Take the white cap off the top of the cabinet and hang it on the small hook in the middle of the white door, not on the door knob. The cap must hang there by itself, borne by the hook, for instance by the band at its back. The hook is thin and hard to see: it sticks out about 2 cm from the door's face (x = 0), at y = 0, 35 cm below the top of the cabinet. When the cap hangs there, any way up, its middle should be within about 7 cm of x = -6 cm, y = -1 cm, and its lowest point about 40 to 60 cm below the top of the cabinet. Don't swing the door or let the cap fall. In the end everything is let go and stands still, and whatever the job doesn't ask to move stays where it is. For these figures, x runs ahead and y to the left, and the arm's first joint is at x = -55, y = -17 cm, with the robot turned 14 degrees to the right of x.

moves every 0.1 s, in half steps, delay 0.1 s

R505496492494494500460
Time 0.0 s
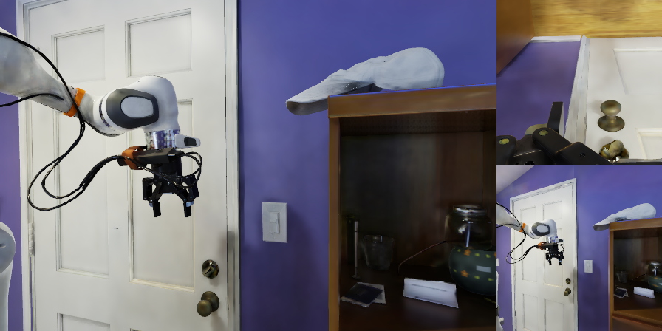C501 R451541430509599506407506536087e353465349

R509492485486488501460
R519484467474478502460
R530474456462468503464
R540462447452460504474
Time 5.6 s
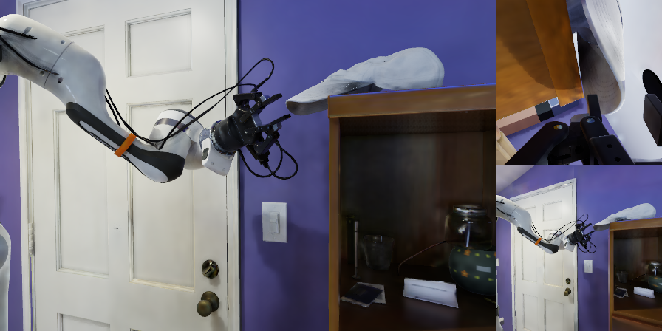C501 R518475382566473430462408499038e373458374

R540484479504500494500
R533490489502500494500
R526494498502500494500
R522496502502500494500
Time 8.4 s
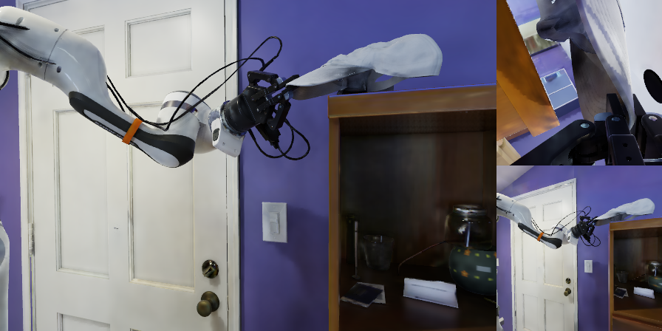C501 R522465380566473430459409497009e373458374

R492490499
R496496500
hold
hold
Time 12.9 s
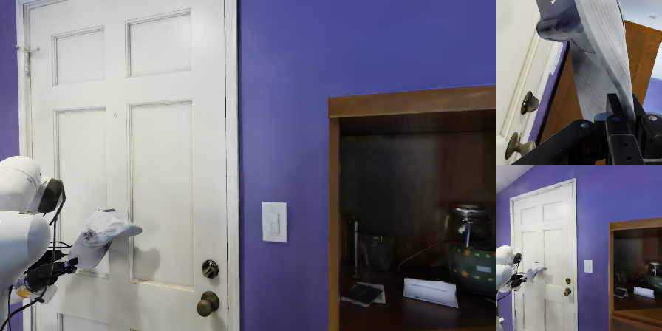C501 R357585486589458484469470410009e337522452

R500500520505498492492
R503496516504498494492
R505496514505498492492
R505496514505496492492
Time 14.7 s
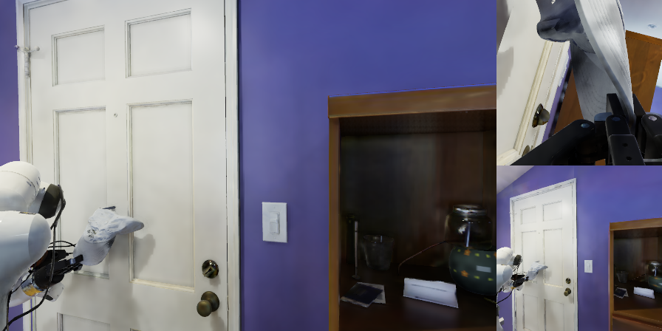C501 R359583494587453484469473409009e336526452

R508520525
R505520518
R505518514
R505516512
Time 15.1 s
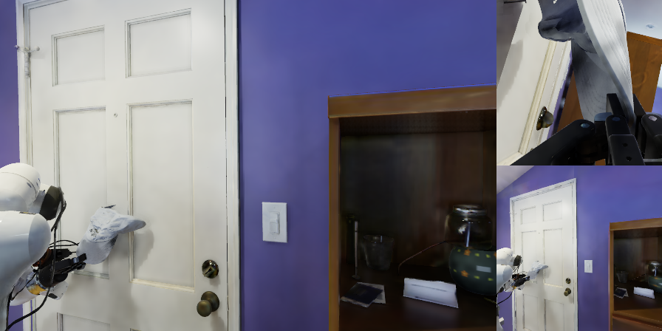C501 R360584496587453483469475409009e336528453

R505514512
R505514510
R505514510
R505514510
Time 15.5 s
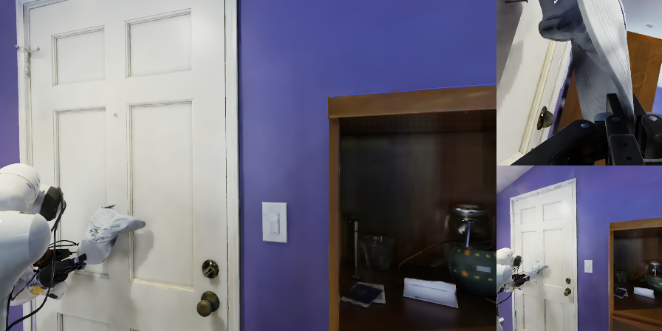C501 R360584496587453483468474409009e336528453

R505512510
R503512508
R504510506
R504508504
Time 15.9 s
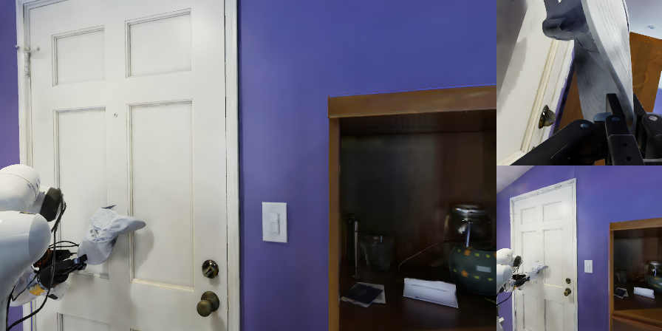C501 R360585497587453484469473409009e336529453

R504506502
R504504502
R504508502
R504514502
R504514502
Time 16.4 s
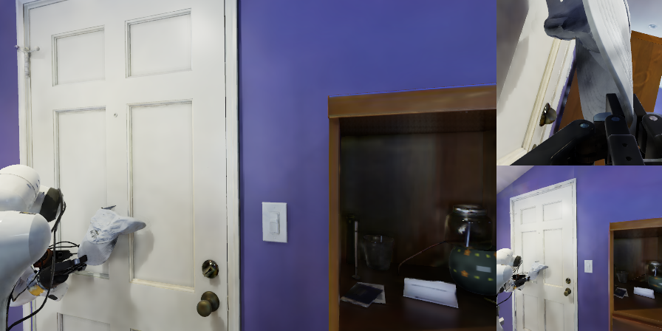C501 R360586497587454484469473409010e336529453

R502518500
R502520500
R502518500
R500518500
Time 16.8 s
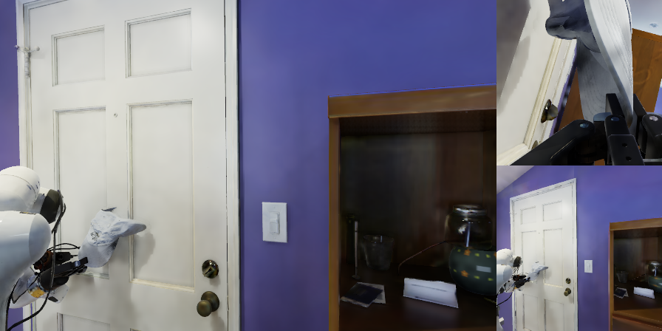C501 R360588497587454484469472409010e335531453

R500518500
R500516500
R500516500
R500518500
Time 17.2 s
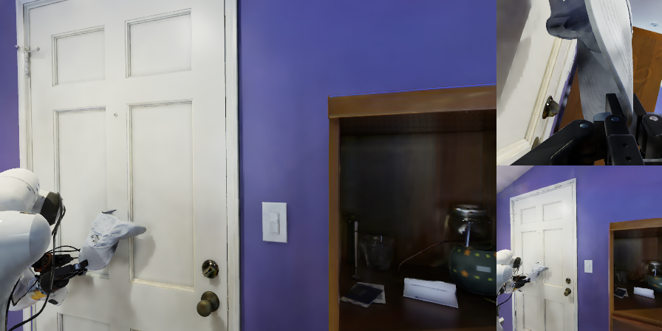C501 R360590497587454484469472409010e335533453

R500516500
R500518498
R500518498
R500516498
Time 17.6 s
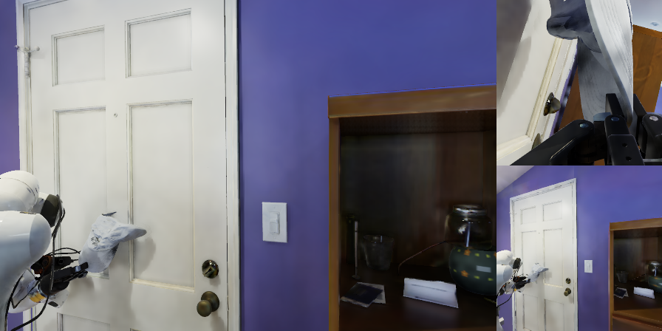C501 R360592497588454485469472409010e335534453

R500516498
R500518498
R500516498
R500518498
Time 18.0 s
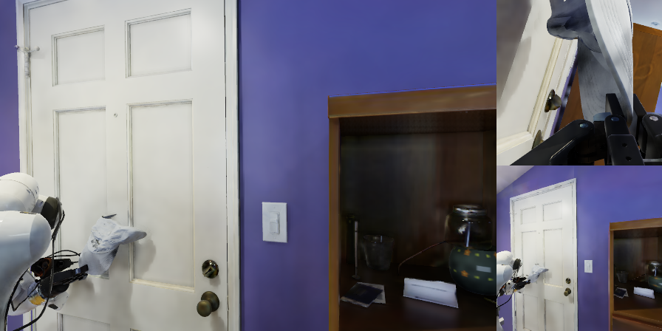C501 R360594497588454485469472409010e334536453

R498518498
R498516498
R498522496
R498526496
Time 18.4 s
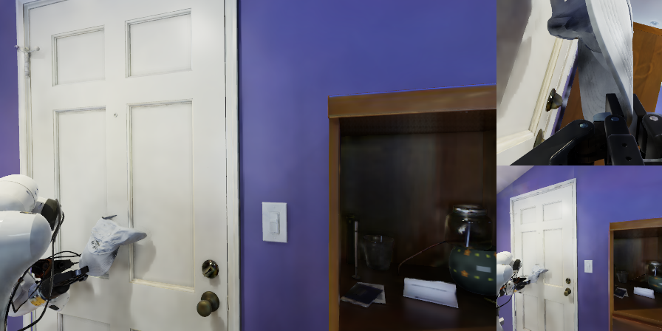C501 R360595498587454484469473409010e334538453

R498528494
R498532494
R497536492
R500500500500500500490
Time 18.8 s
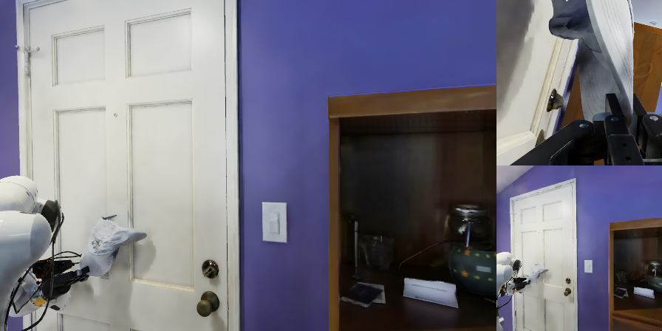C501 R361596499587453484469473409010e334539453

R500500500
hold
hold
R500500498500500500540
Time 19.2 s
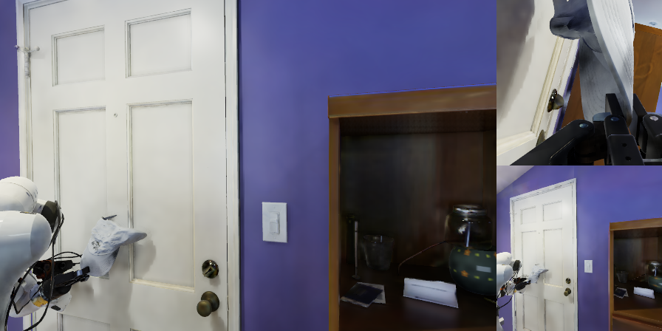C501 R361596499587453484469473409010e334539453

R500500498500500500540
R500500498500500500539
R497494492502500498530
R497494492504500498521
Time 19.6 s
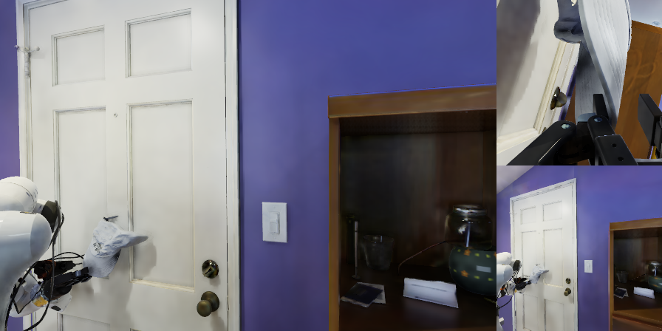C501 R361597500588454485469472409039e334539453

R497494492504500498511
R497494490
R497494490
R497494490
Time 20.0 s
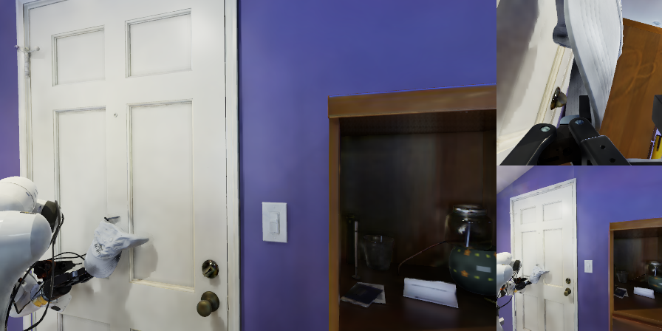C501 R361597500588454485470472409051e334539453

R499494490
R499494490
R499494492
R500496494
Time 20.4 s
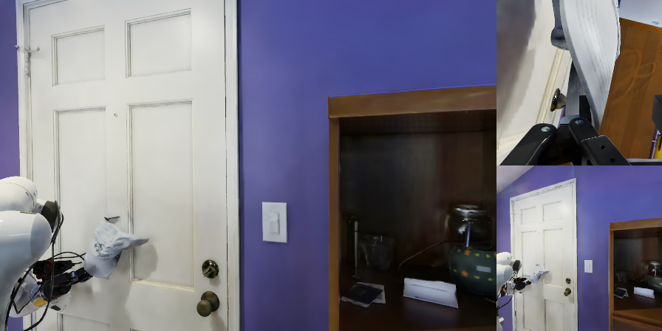C501 R361596499587454484470474408051e334539453

R500498496
R492506497
R482514501
R470526502
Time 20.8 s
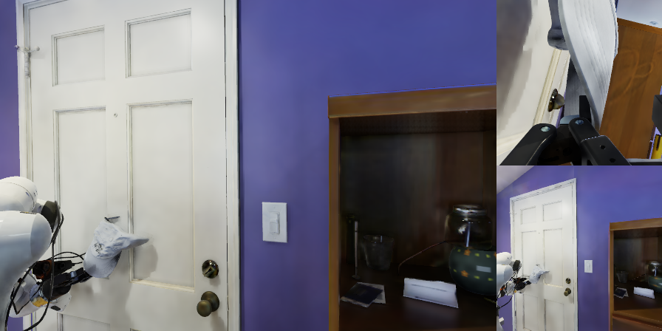C501 R360596499587453484469474408051e333540452

R460538503
R446554502
R438566501
R433568491496506498500
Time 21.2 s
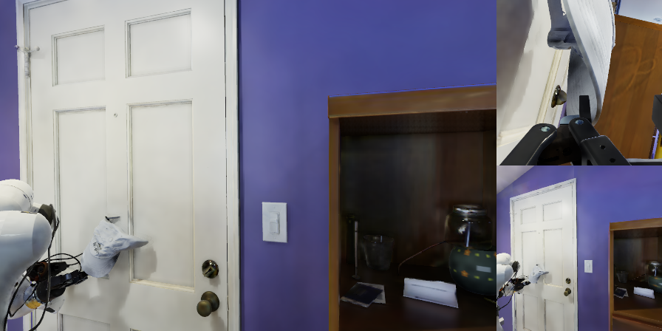C501 R354600498588455486472474408051e330544450

R433566483496506496500
R440556473498506496500
R448546468498506496500
R468532477498506498500
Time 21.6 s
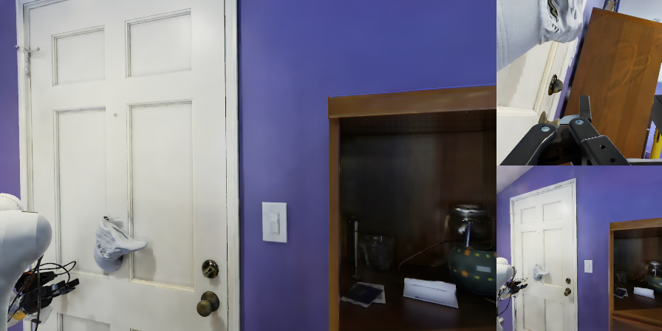C501 R344607494588454486472474408051e325554446

R485522489498506500500
R496514500498506500500
R502508504498508500500
R504508504498508500500
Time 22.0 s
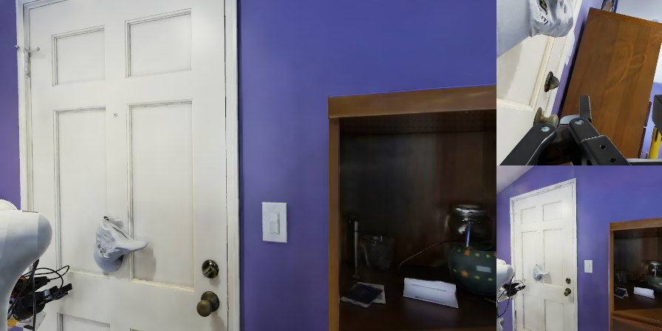C501 R342609492587454486472474408051e323558443

R504510504498506500500
R504510502
R502508502
hold
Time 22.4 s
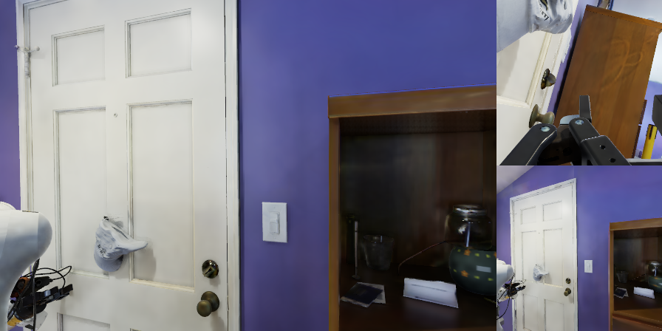C501 R343610492587454484469473409051e323560443

R498498504
R496496504
R496494506
R496494504
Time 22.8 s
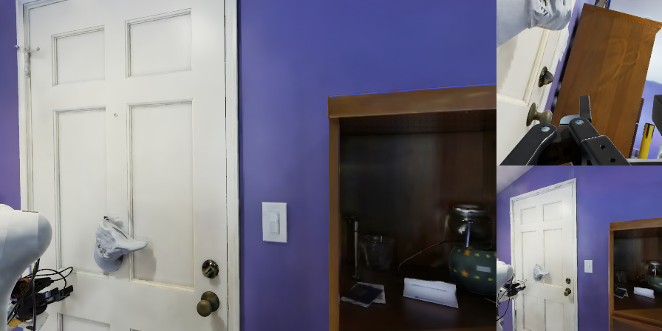C501 R343610492587454483468474409051e323561443

R498496504
R500496504
R502498504
R504498502
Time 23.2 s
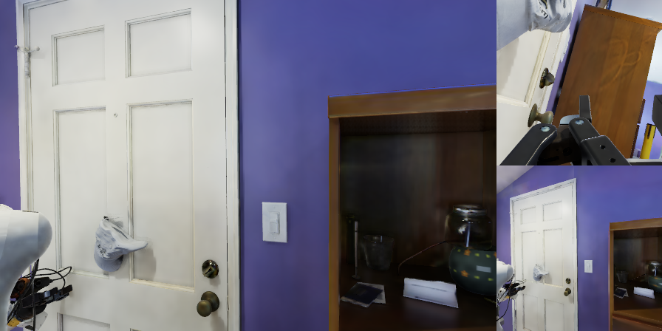C501 R342610493587454484469474409051e323561442

hold
hold
hold
hold
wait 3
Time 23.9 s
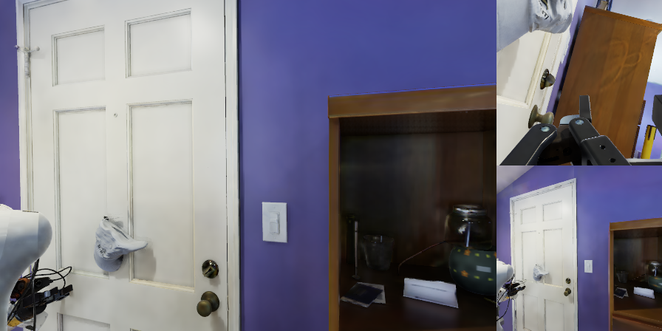C501 R342610493587453484469474409051e323561442

hold
hold
hold
hold
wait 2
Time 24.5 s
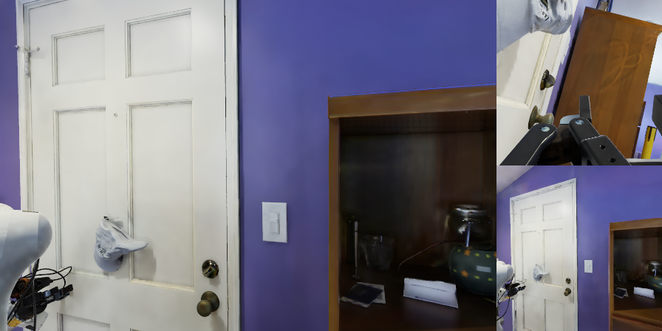C501 R342610493587453484469473409051e323561443

done
